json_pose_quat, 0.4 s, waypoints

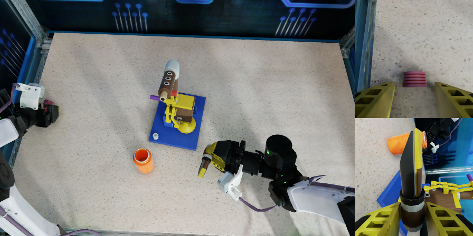R 270 -54 102, 28 93 -25, 24 18 95, 28. L 439 479 13, 70 -9 -71, -12 -99 1, 48. Camera 34 34 826, 43 1 -90, 4 -100 1
{"right": {"position": [0.270, -0.054, 0.102], "rotation": [0.037, 0.186, 0.769, 0.611], "gripper": 0.028}, "left": {"position": [0.439, 0.479, 0.013], "rotation": [0.025, 0.922, -0.052, 0.382], "gripper": 0.048}}

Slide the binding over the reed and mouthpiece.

{"right": {"position": [0.271, -0.054, 0.102], "rotation": [0.038, 0.185, 0.769, 0.611], "gripper": 0.000}, "left": {"position": [0.448, 0.479, 0.015], "rotation": [0.023, 0.921, -0.048, 0.385], "gripper": 0.049}}
